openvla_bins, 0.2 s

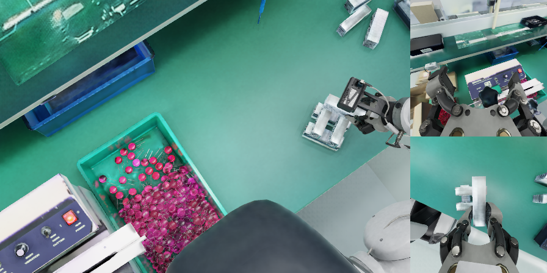R 340 -57 1187, -49 -9 87, 46 -87 17, 26. L -462 280 749, -23 -87 45, 97 -23 5, 121. Camera 1281, 0 -21 -98

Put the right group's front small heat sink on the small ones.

114 148 126 127 128 125 0 128 128 128 128 128 128 255
